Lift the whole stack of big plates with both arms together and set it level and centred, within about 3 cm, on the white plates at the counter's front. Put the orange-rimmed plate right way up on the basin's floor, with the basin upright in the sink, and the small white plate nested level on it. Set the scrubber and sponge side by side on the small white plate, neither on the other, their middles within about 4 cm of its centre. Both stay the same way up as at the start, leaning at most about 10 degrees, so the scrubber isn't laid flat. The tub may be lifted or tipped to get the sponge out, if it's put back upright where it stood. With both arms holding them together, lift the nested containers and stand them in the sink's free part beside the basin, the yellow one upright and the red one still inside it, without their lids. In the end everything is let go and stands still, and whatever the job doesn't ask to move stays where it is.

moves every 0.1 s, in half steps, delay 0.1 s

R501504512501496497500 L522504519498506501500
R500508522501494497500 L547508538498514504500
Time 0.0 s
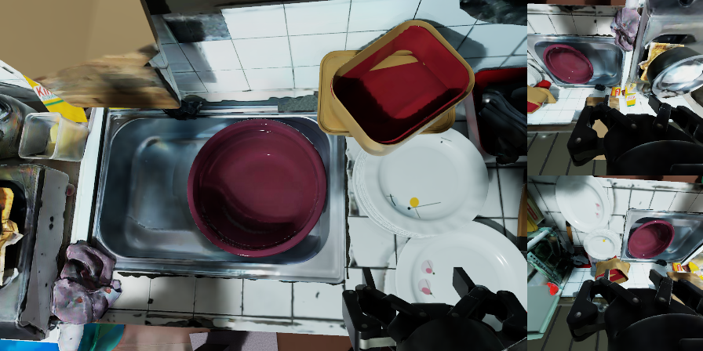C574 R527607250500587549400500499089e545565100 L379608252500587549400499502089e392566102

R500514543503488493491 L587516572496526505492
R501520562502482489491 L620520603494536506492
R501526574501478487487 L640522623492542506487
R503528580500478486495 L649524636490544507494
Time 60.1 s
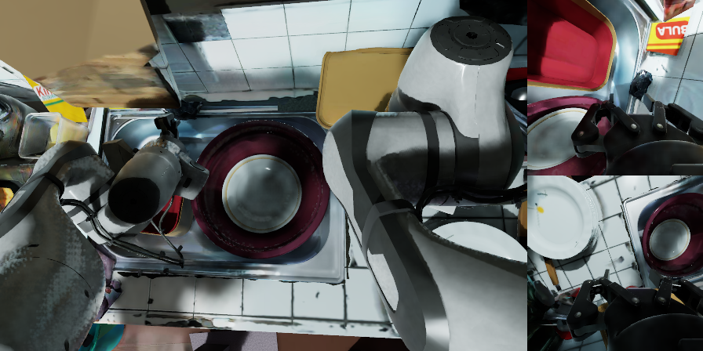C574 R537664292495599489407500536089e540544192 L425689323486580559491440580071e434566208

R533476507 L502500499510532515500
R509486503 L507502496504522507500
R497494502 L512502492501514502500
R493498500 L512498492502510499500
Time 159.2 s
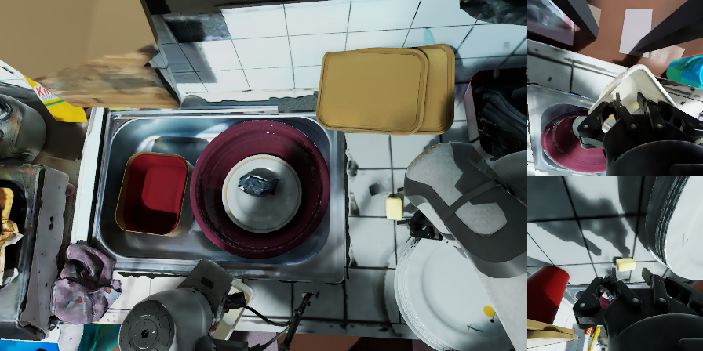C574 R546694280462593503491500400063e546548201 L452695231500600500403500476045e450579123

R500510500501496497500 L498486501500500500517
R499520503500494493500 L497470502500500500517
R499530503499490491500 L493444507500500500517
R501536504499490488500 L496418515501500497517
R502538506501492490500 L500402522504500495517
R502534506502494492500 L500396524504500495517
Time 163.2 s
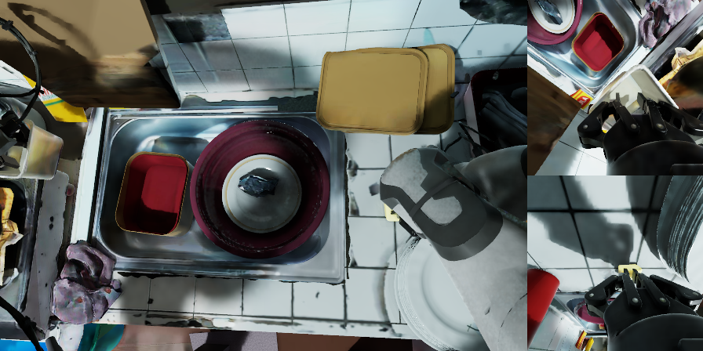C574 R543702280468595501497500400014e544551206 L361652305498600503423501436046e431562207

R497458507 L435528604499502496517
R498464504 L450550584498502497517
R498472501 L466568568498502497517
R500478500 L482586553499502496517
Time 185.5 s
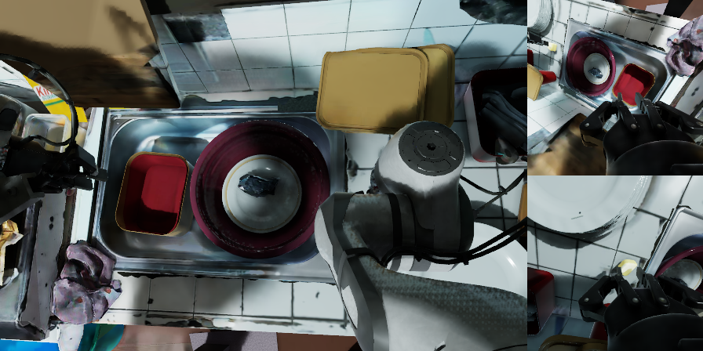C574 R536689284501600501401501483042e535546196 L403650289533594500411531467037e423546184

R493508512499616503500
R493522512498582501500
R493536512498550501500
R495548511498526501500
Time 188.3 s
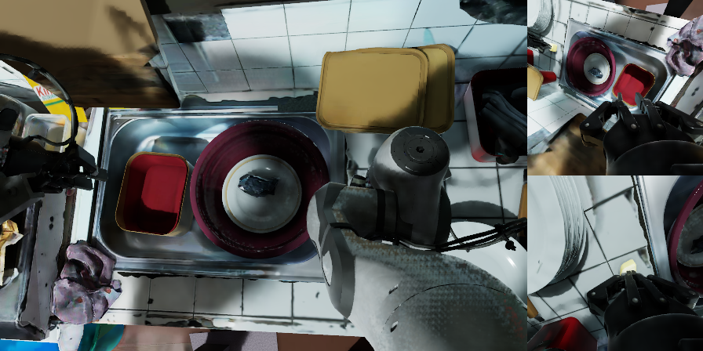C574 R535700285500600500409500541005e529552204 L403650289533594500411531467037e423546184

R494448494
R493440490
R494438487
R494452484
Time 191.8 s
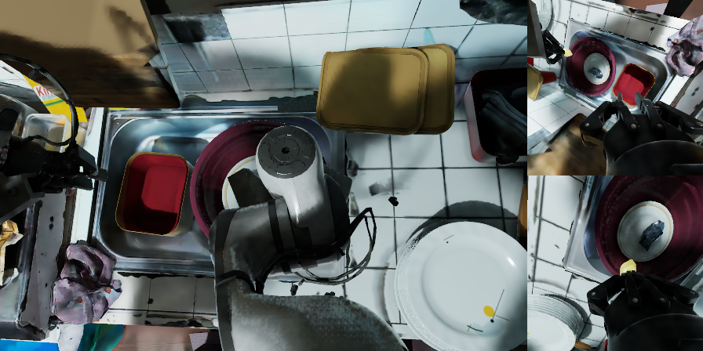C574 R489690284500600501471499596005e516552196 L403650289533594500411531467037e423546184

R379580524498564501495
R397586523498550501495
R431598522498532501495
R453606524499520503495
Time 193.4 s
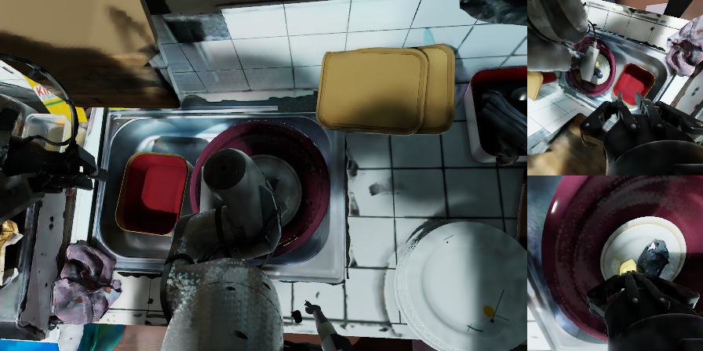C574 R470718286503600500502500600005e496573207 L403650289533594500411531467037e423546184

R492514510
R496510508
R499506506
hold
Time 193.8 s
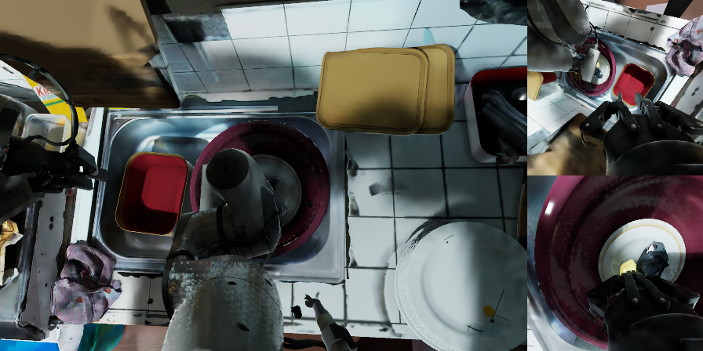C574 R469720287500600500503500600005e496574208 L403650289533594500411531467037e423546184

hold
hold
hold
hold
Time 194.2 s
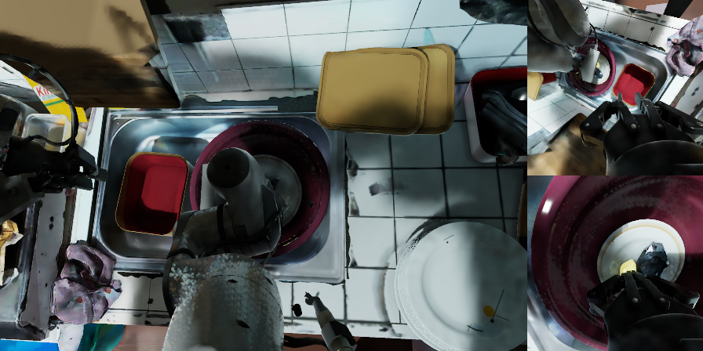C574 R469720288500600500502500600005e496574209 L403650289533594500411531467037e423546184

hold
R501500497500500500519
R499500496500500500519
R499500496500500500518
R501500497500500500509
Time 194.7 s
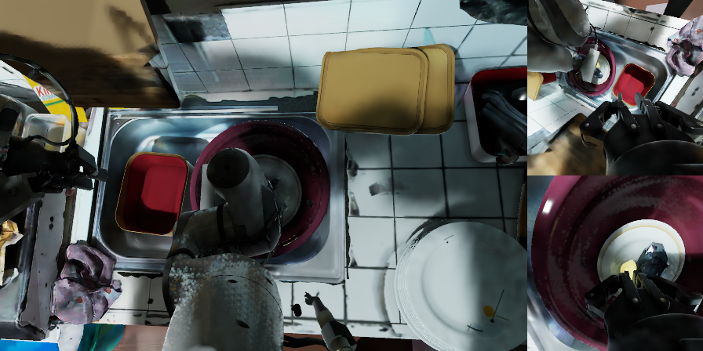C574 R469720288500600500502500600018e496574209 L403650289533594500411531467037e423546184

R502482496
R502466496
R501450494
R504436492
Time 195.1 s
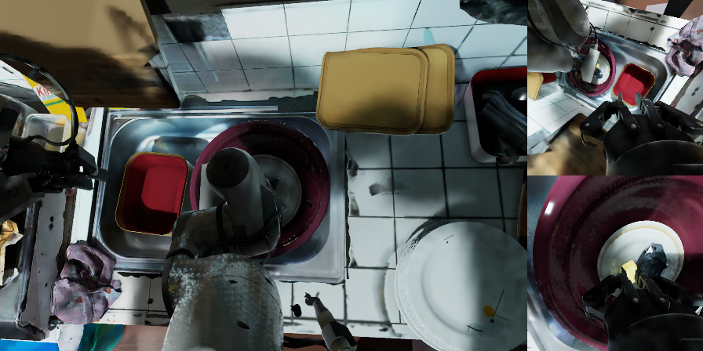C574 R468719288500600501502499600023e496573208 L403650289533594500411531467037e423546184

R511422488499500498508
R521412481495500496508
R533394478495500496530
R542378477495500496523
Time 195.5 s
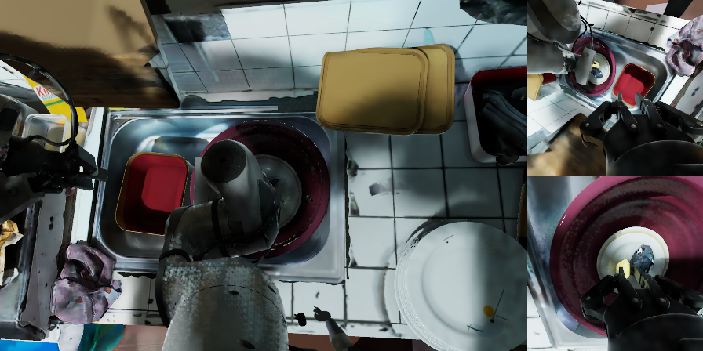C574 R468710290498600502502498600032e499569205 L403650289533594500411531467037e423546184

R548368475497502495540
R551364473496502493535
R546382469494504494537
R538402467495504496528
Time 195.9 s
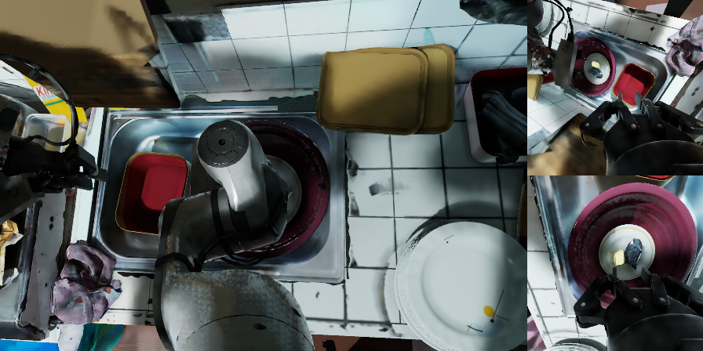C574 R472693291498600502500498600064e505559200 L403650289533594500411531467037e423546184

R530440470497504495520
R524468472496506493511
R520488472496506493500
R518496476496506491500
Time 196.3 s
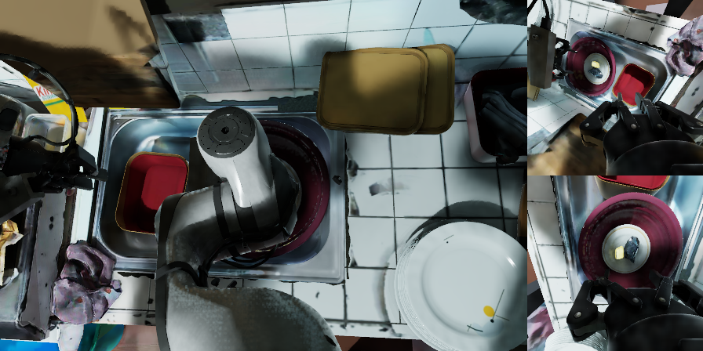C574 R474684289496600501500499600089e511554196 L403650289533594500411531467037e423546184

R517498479497504492500
R517494482497504492500
R513494487498504494500
R509492492
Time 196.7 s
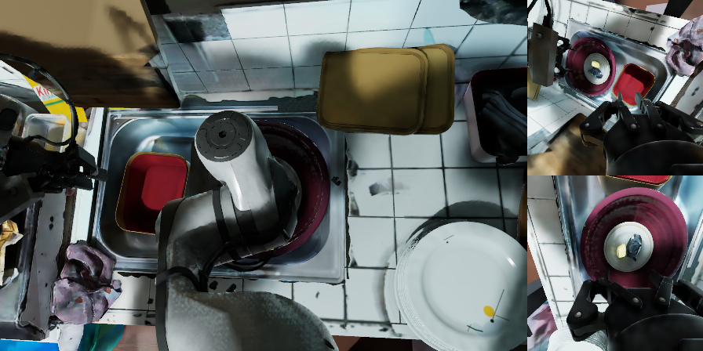C574 R476684288499600501501499600089e511553195 L403650289533594500411531467037e423546184

R504492495
R502496496
hold
hold
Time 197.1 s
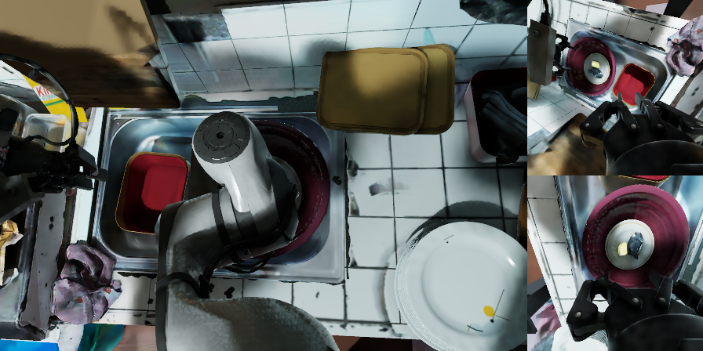C574 R477683287500600500502500600089e512553194 L403650289533594500411531467037e423546184

hold
hold
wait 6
R512486499500494500500 L500500500500500500513
R525472498500490500500 L500500500500500500513
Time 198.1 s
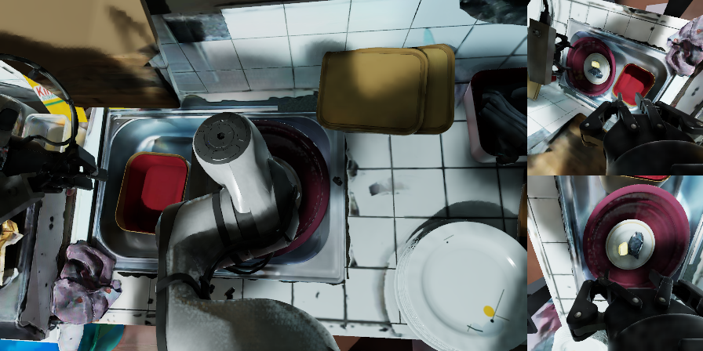C574 R477683287500600500502500600089e512552194 L403650289533594500411531467038e423546184

R547444490500480500500 L500500500500500500524
R565422483499472503500 L500500500500500500514
R576404473498466504500 L500500500500500500526
R580396468496464505500 L500500500500500500517
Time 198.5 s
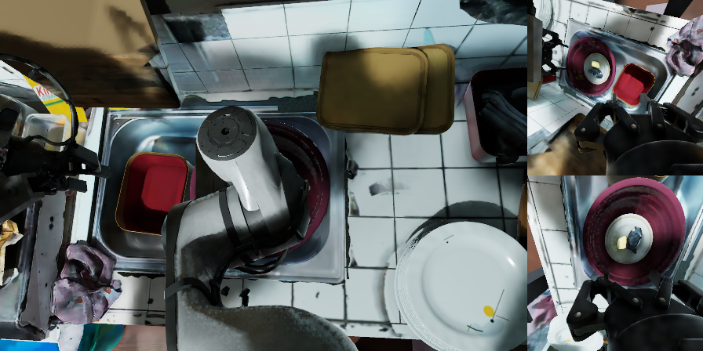C574 R483677287503600502494499600089e517549192 L403650289533594500411531467061e423546184

R582396464497462507500 L500500500500500500526
R579400464497462507500 L500500500500500500520
R569416466497468507500 L500500500500500500511
R554432469496472505500
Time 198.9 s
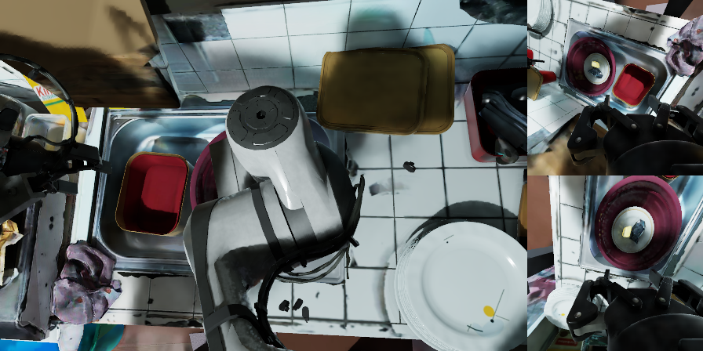C574 R495662285502600501478499598089e530543185 L403650289533594500411531467088e423546184

R532458476498480504500
R516480484498486504500
R508494490498490501500
R506502494498492501500
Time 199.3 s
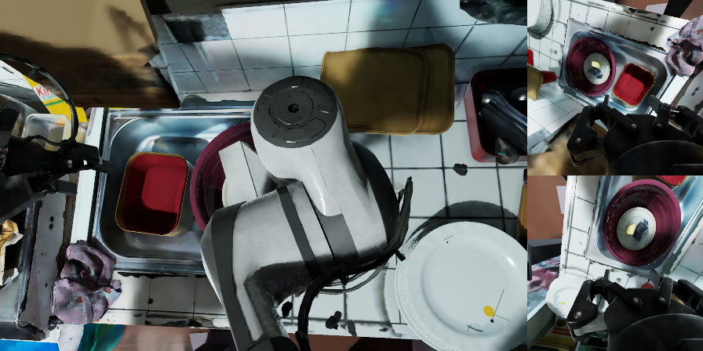C574 R500655282500600501471499596089e538540180 L403650289533594500411531467089e423546184

R505502497498494501500
R503500498498494501500
hold
hold
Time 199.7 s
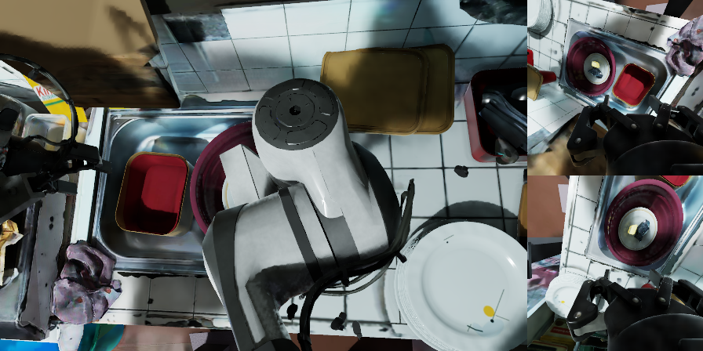C574 R500656282501600500469500595089e538540180 L403650289533594500411531467089e423546184

hold
hold
R496498498
R494498499
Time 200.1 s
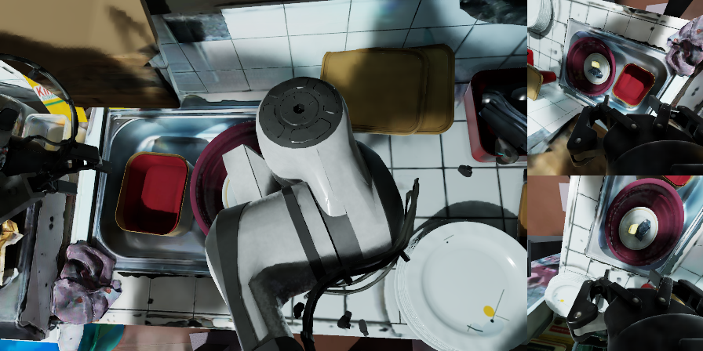C574 R501656282501600500468500595089e538540180 L403650289533594500411531467089e423546184

R496498501
hold
hold
hold
hold
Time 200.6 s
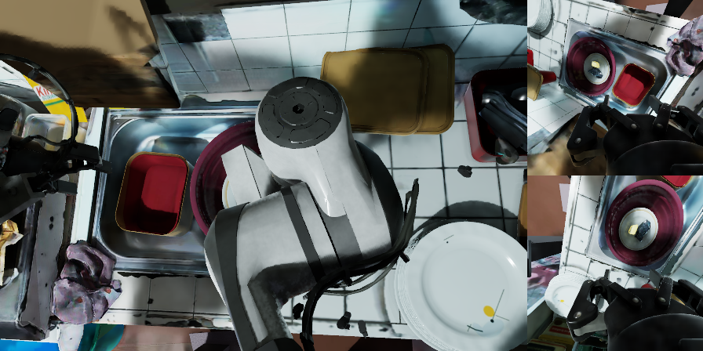C574 R500656281500600500468500595089e538540180 L403650289533594500411531467089e423546184

hold
hold
hold
hold
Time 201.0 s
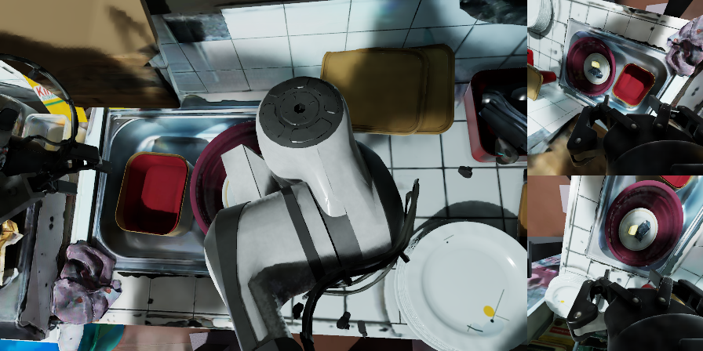C574 R500656281500600500468500595089e538540180 L403650289533594500411531467089e423546184

hold
hold
hold
hold
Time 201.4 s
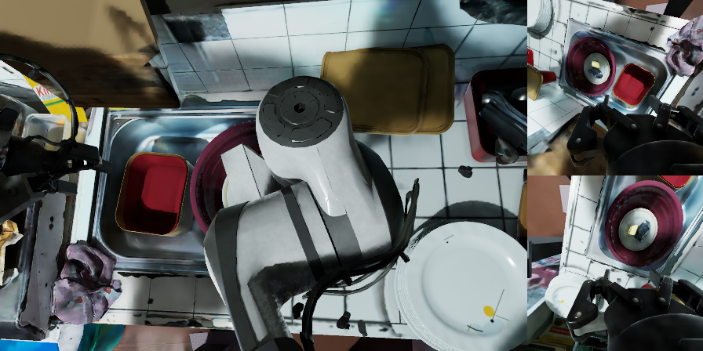C574 R500655281500600500468500595089e538540180 L403650289533594500411531467089e423546184

hold
hold
hold
hold
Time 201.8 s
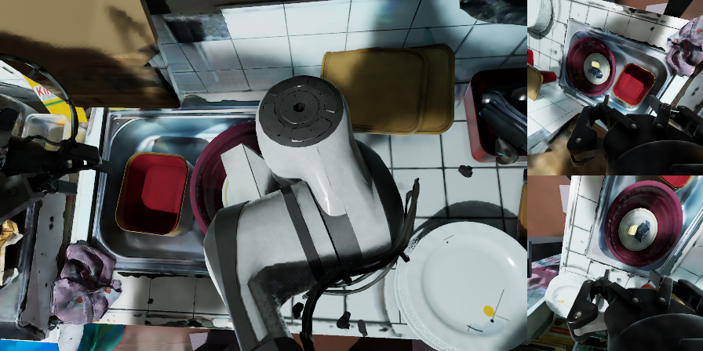C574 R500655282500600500468500595089e538540180 L403650289533594500411531467089e423546184

done
